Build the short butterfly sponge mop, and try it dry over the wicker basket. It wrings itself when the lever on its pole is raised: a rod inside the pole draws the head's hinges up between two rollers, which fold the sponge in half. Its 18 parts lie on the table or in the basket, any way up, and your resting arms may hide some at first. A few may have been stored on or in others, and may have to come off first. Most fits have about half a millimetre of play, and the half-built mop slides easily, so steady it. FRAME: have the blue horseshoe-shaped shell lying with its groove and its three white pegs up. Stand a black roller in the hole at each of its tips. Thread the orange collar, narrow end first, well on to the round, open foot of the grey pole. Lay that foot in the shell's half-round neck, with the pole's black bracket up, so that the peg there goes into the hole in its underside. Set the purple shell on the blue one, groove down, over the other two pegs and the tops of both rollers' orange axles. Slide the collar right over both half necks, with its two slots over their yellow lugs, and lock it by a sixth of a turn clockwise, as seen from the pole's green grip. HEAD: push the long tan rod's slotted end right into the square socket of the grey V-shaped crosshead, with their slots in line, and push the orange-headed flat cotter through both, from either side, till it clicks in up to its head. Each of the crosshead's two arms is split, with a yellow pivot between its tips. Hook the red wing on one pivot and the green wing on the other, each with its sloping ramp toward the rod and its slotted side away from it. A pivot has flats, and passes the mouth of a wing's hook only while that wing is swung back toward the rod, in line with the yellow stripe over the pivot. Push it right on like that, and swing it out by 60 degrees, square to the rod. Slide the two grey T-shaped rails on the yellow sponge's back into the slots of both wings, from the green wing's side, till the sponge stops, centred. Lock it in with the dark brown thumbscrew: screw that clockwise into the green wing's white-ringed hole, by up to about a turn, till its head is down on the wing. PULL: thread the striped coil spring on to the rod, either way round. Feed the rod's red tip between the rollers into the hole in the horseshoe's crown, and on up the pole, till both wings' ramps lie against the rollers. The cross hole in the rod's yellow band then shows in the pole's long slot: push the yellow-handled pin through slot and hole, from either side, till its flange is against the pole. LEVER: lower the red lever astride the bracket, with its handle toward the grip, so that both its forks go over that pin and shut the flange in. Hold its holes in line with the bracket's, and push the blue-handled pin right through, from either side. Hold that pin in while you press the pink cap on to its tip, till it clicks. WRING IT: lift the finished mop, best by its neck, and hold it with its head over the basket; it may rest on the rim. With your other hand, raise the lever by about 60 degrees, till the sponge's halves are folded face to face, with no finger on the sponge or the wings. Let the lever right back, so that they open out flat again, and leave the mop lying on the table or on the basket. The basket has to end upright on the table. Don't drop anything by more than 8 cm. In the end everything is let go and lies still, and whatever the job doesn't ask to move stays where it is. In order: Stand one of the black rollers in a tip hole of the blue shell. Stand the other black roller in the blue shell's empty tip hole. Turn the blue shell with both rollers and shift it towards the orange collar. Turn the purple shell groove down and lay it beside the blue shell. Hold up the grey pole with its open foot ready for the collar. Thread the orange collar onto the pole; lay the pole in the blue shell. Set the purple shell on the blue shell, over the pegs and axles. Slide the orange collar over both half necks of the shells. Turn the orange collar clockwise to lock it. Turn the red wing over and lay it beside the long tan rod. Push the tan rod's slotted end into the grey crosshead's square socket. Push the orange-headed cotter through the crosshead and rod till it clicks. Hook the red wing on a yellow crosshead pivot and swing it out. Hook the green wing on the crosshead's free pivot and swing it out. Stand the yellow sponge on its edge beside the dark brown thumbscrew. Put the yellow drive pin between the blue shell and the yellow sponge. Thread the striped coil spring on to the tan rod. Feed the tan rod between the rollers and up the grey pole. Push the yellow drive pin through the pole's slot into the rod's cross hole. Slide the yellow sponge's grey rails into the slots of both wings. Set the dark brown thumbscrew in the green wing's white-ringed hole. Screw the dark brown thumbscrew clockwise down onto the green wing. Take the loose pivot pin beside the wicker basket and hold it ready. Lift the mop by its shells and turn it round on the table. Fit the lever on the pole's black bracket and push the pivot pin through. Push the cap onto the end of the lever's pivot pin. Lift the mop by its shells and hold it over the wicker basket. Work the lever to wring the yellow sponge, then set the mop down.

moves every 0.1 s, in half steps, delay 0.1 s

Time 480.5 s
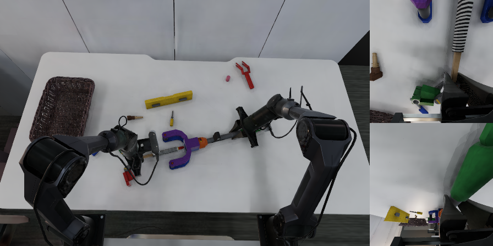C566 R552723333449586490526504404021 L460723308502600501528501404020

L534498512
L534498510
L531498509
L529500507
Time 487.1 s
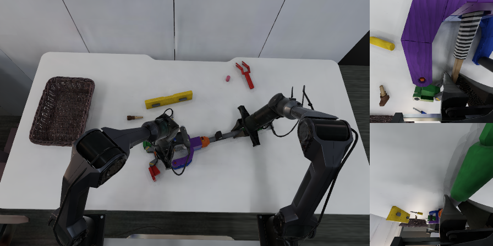C566 R554722335451586491527506404021 L482725313487599492530496405021

R490504492 L516492506506502490490
R490502492 L516490506505502488490
R490502492 L518490508504502491490
R490504492 L523490509504502491490
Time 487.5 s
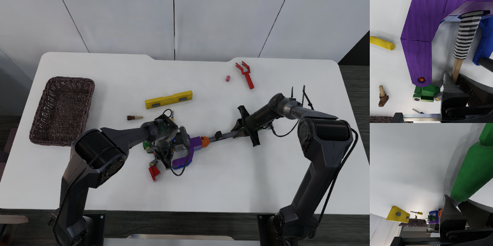C566 R554722335451586491527506404021 L482725313489599492530496405021

R490504492 L527490510504502493490
R490502492 L530490511504502493490
R490502492 L534488512504502491490
R490504492 L536490513504502491490
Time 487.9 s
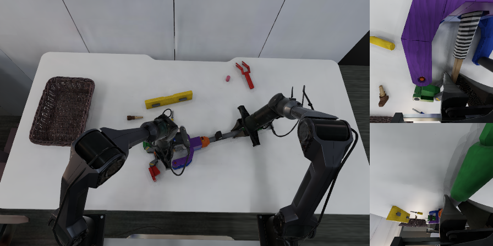C566 R554722335450586491527506404021 L482725313489599492530496405021

R490504492 L536490513504502491490
R490502492 L536490513506502490490
R490502492 L536490513506502490490
R490502492 L536492513506502490490
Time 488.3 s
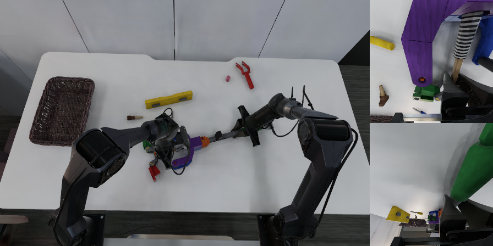C566 R554723335450586491527506404021 L482724313488599491530495405021

R490502492 L536492513507502488490
R490502492 L536492513507502488490
R490502492 L536492513507502488490
R490502492 L536492513507502488490
R490502492 L536492513507502488490
R490502492 L536492513507502488490
R490502492 L536492513507502488490
R490502492 L536492513507502488490
R490502492 L536492513507502488490
R490502492 L536492513507502488490
R490502492 L536492513507502488490
R490502492 L536492513507502488490
R490502492 L536492513507502488490
R490502492 L532492512507502488490
R490502492 L525494510507502488490
R490502492 L521494509507502488490
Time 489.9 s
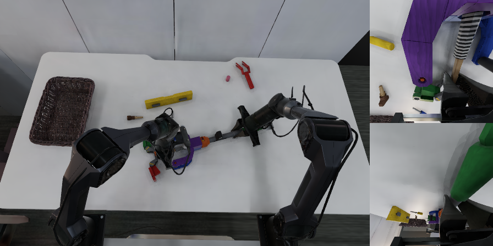C566 R554723335450586491527506404021 L482725313487599491530495405021

R490502492 L517494508507502488490
R490502492 L517494508508502490514
R490502492 L517492508506502490514
R490502492 L517492508506502490510
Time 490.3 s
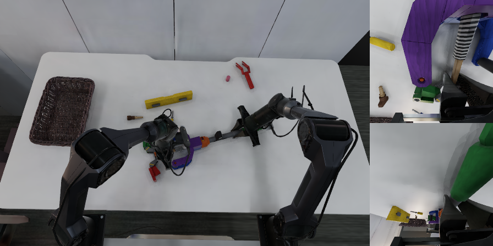C566 R552723334450586491527505404021 L484725313491599494530497405027

R505502495 L496494499
R515500500 L484496494495500505500
R515500502 L479498489494500508500
R511500501 L482498492495500505500
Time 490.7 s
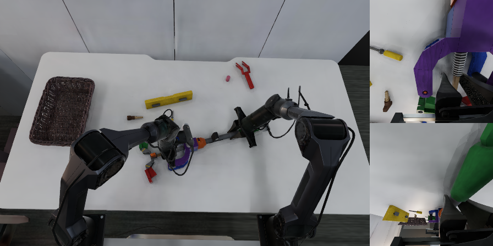C566 R550723333448585489527504404021 L487724315496600497529498404033

R511500501 L484498494495498505500
R509500502 L486500495
R507500504 L491500496
R505500505 L496500499
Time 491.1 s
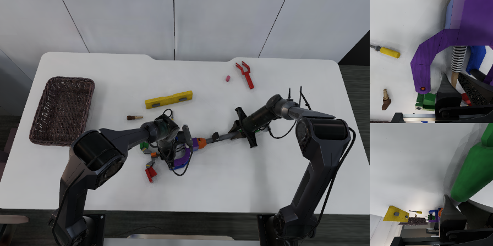C566 R551723333448585489526503404021 L486724314494600495529497404033

R505500503
R503500503
R503500503
R503500503
R503500503
R503500503
R501500504
R501500504
R503500503
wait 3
L500480500
L500460500
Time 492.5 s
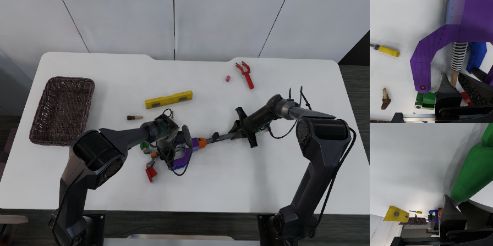C566 R551723333448585489526503404021 L485724313494600495529497404033

L500446500
L503438503
L494440501503500495500
L487442499504502493500
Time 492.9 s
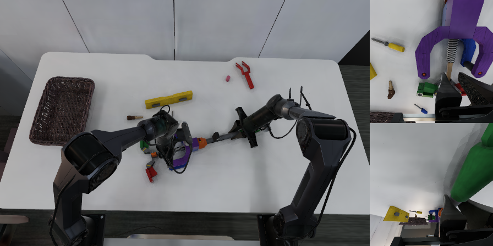C566 R551723333448585489526503404021 L485714313494600495530497405033

L467462492506502484491
L450482482507502480491
L447498479508502475484
L457502486510502475488
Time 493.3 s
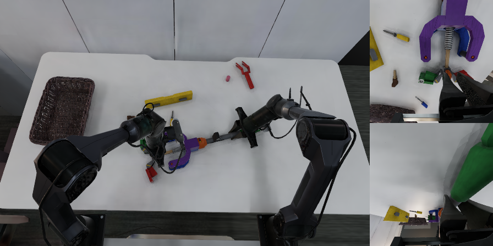C566 R551723333448585489526503404021 L478709311501600497530497404022

L469500491511504479494
L485498498509502485500
L489498499507502488488
L489498499505502488488
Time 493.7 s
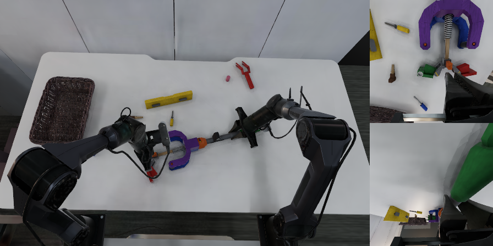C566 R551723333448585489526503404021 L471709309510599501529498404007

L489500497505502488500
L487500499505500488500
L489500499506500490500
L489500499506500490500
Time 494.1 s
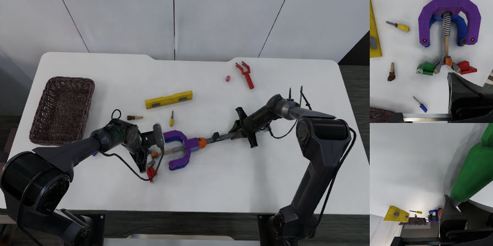C566 R551723333448585489526503404021 L469709308515599503528498404000

L489500499506500490500
L494500501504500493500
hold
L503498503
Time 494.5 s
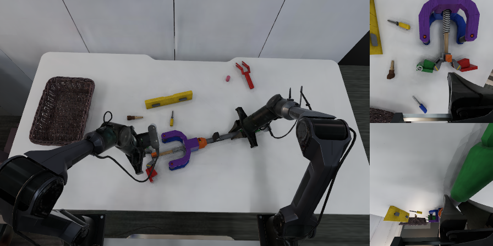C566 R551723333448585489526503404021 L467709308519598504528499404000

L505500503
L505500503
hold
hold
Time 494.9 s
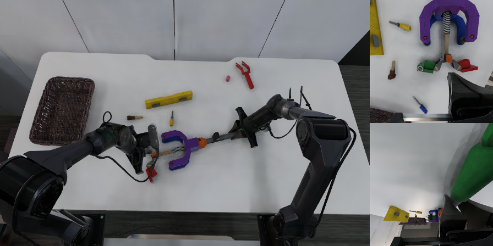C566 R551723333448585489526503404021 L467709308519598505528499404000

hold
hold
L504520499
L508540500
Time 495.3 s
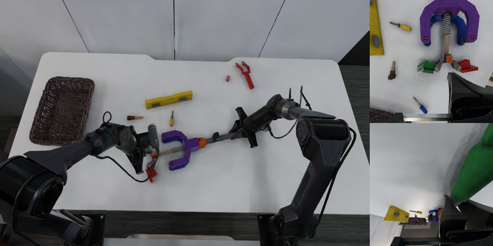C566 R551723333448585489526503404021 L467709308520598506528500404000

L508554500
L510560498
L508542498
L506538499
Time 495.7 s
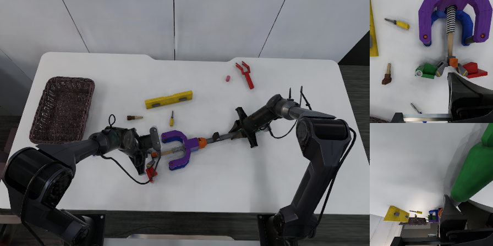C566 R551723333448585489526503404021 L468716309520598506529500404000

L506536499
L505532497
L507526496
L509524496
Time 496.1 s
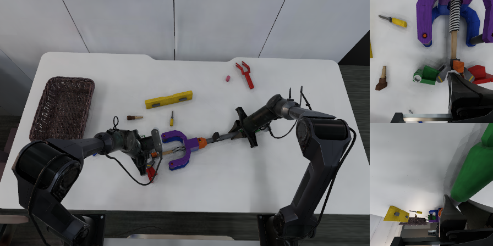C566 R551723333448585489526503404021 L469720309521598507529501404000

L512518497
L515512500
L515508502
L516504506
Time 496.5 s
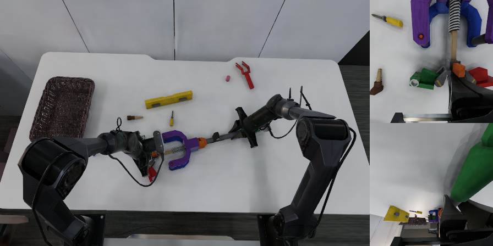C566 R551723333448585489526503404021 L470722309520598506528500404000

L516504506
L518504508
R496500499 L516502506
R495500497 L514502505
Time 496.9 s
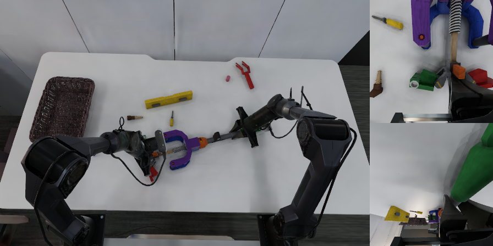C566 R552723334449585490526504404021 L472723309520598506529499404000

R495500497 L511502503
R495500497 L512500505
R497500497 L512500505
L512500505
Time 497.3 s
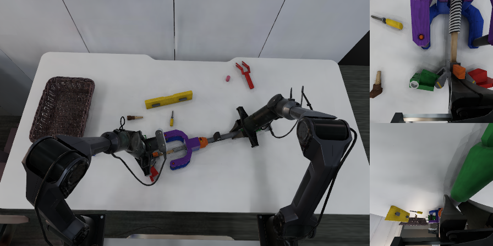C566 R552723334449585490527504404021 L472723309520598505529499404000

R497502497 L509500504
R495502497 L507500504
R495502497 L507498504
R495502497 L507498504
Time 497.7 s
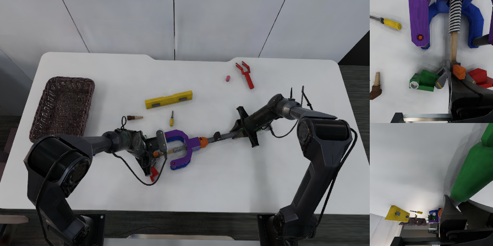C566 R552723334449585490527505404021 L472723309519598504529499404000

R497502497 L505498505
R495502497 L505498505
R495502497 L505498505
R497502497 L505498505
R497502497 L505498505
R497502497 L505498505
R497500497 L505498505
R497502497 L494498501
R497500497 L483498498
L478478495
L474458494
L473438492
L472430489
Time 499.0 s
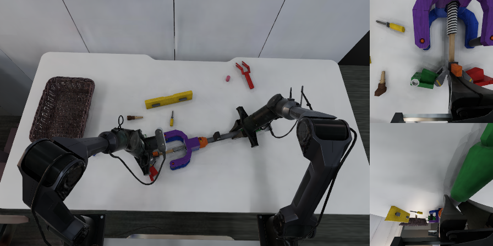C566 R552723334449585490526504404021 L471719310521598506527500404000

L490450492498496499514
R504500501 L505472495498496499510
R504500501 L512488497497496497505
R504498501 L512496499497496497525
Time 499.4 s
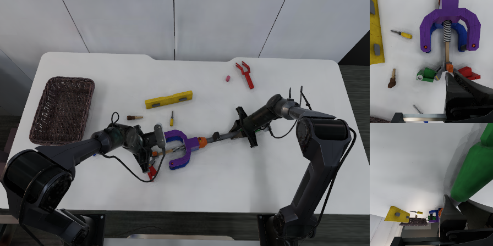C566 R551723333449585490526504403021 L473711310523597508528501404011

R504500501 L507502496496496499526
R504500501 L505506495496494499513
L504510493494494500500
L503510495494494500500
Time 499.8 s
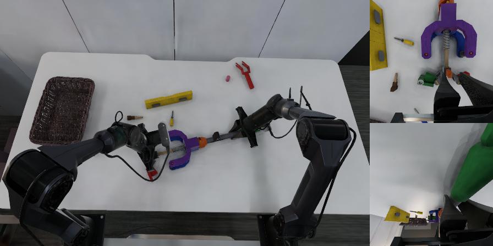C566 R551723333449585490526504403021 L477710311525597509528502404036

L503510497496494499500
L501508498496496499500
L495508497
L491508496
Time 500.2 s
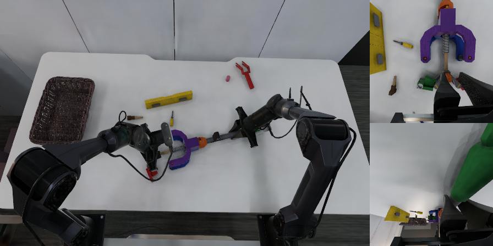C566 R551723333449585490526504404021 L479710312526596509528501404036

L486508493
L486508493
L486508493
L486508493
L488508493
L490508492
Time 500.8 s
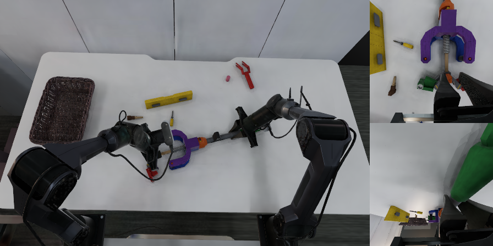C566 R551723333449585490526504404021 L479710312526596508529500404036

L495504495
L497502497
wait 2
L502520501502500500500
L505534503
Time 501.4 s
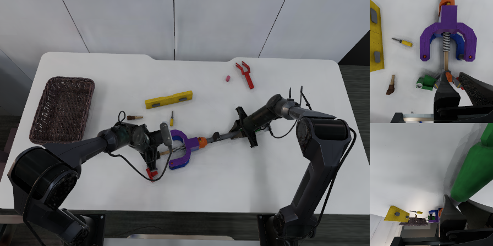C566 R551723333449585490526504404021 L479711311526596507530499404036

L507538504
L508532508
L511526510506498499500
L510520508
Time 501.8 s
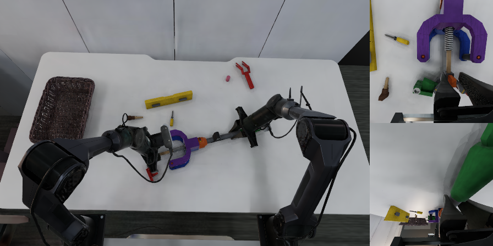C566 R551723333449585490526504404021 L479718312525596507530499405036

L510516506
L509514504
L509514504
L509514504
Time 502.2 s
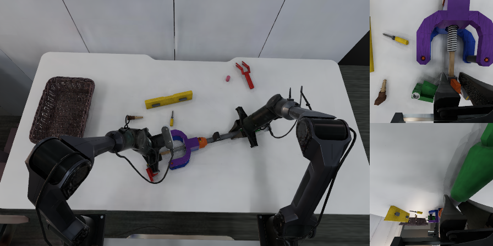C566 R551723333449585490526504404021 L480721312526596509531500405036

L509514504
L507510502
L505506503
L504502501
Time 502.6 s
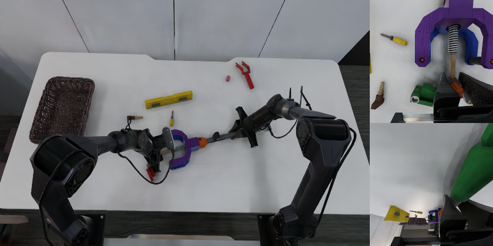C566 R551723333449585490526504404021 L480722312526596509531500405036

L504502501
L502502501
L502502501
hold
hold
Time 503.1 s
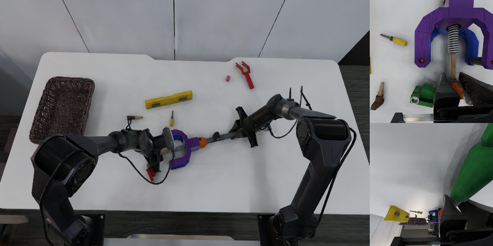C566 R551723333449585490526504404021 L480722312526596509531501405036

L502500501500502500495
L502500501500502498495
L500500500500500498495
L500498500500500500495
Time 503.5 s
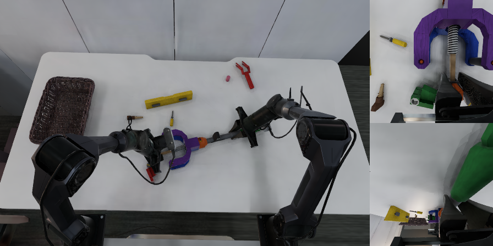C566 R551723333449585490526504404021 L481723312526596509530501405033

L498500500500498500495
L498500500500498500495
L498500500500500500508
hold
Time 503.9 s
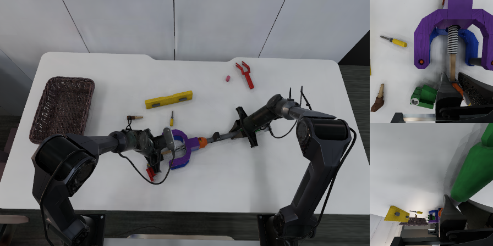C566 R551723333449585490526504404021 L481723312526596509530501405032

hold
hold
L502498501500500500514
L506498500
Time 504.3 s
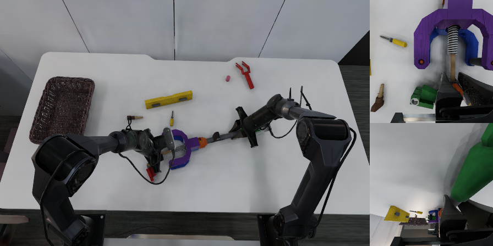C566 R551723333449585490526504404021 L481723312526596509530501405035

L506498500500500500495
L504498501500500500495
L505496503500502500495
L505496503500502500495
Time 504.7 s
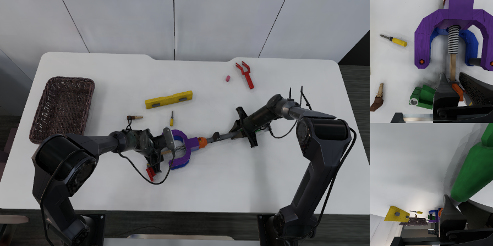C566 R551723333449585489526504404021 L481723312526596509531501405037

L505496503500502500495
L505496503502502500495
L504498501500502500495
L504498501500500500495
